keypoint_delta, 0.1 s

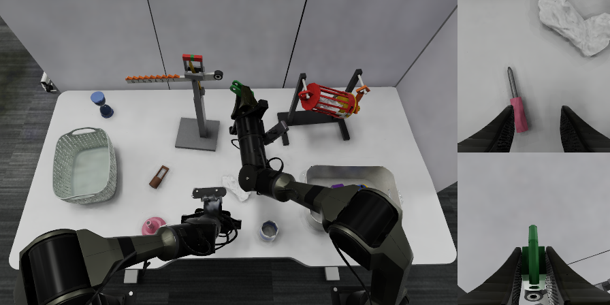R 35 597 473, -11 -10 99, -48 88 4, 17. L -39 791 219, 8 91 42, 99 -4 -10, 37. Camera 857, 0 89 46, 100 0 0

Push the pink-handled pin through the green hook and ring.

R500498500490513500507483499 L500504491487504506477500493
